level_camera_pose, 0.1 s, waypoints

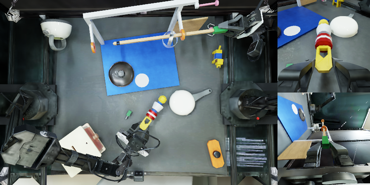R 277 644 269, -99 -1 -15, 0 -100 1, 20. L 15 820 -95, 52 50 70, 81 -1 -59, 32. Camera 870, -1 100 6, 100 1 0
R569661317401499485500400501020 L504705226552550570581499441032

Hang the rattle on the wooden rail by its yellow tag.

R569661317401500485500400501008 L499698232545557569587490452020
